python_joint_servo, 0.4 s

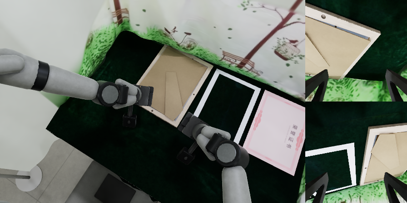R joints -32 60 -35 -108 -70 -48 -37, 474 -198 118, 35 23 -91, 0 97 24, 79. L joints -89 16 -107 -84 -20 9 -47, 479 45 120, 38 15 -91, -37 93 0, 79. Camera 237 -164 871, 31 18 -94, 50 -86 0
right.servo_j([-0.556, 1.052, -0.611, -1.886, -1.216, -0.843, -0.650])
right.gripper.move(0.079)
left.servo_j([-1.549, 0.280, -1.875, -1.470, -0.350, 0.149, -0.820])
left.gripper.move(0.079)

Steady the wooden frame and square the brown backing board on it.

finish()
